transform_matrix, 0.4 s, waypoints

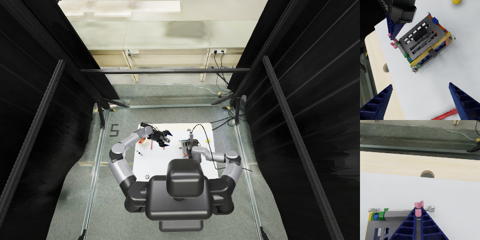R 447 -113 133, 73 11 -68, 15 -99 -1, 8. L 406 68 208, -6 -70 -71, -87 39 -31, 85. Camera 40 -1 1440, 42 -1 -91, -2 -100 1
right matrix: 0.669 0.147 0.729 0.447 0.093 -0.989 0.114 -0.113 0.737 -0.008 -0.675 0.133; gripper: 0.008
left matrix: -0.494 -0.867 -0.065 0.406 -0.596 0.391 -0.701 0.068 0.633 -0.308 -0.710 0.208; gripper: 0.085

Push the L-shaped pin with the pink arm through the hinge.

right matrix: 0.715 0.150 0.682 0.449 0.108 -0.989 0.104 -0.110 0.690 -0.001 -0.724 0.133; gripper: 0.000
left matrix: -0.494 -0.867 -0.064 0.407 -0.597 0.392 -0.700 0.068 0.632 -0.307 -0.711 0.209
